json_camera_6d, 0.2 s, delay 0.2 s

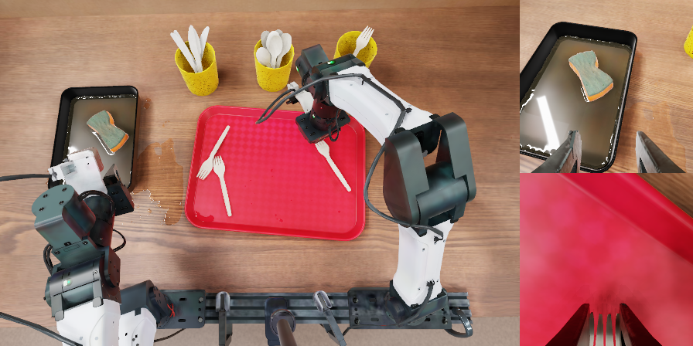R 133 -86 819, 3 33 94, 88 -45 13, 19. L -292 1 655, -22 -62 75, 96 -25 7, 37. Camera 790, -1 -29 -96
{"right": {"position": [0.133, -0.086, 0.819], "rotation": [-0.471, -0.829, 0.301, 0.882, -0.453, 0.134], "gripper": 0.019}, "left": {"position": [-0.292, 0.001, 0.655], "rotation": [-0.147, -0.742, -0.654, 0.965, -0.254, 0.071], "gripper": 0.037}}

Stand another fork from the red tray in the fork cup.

{"right": {"position": [0.133, -0.099, 0.771], "rotation": [-0.472, -0.856, 0.212, 0.882, -0.455, 0.127], "gripper": 0.000}, "left": {"position": [-0.292, 0.001, 0.655], "rotation": [-0.148, -0.741, -0.655, 0.964, -0.256, 0.071], "gripper": 0.036}}
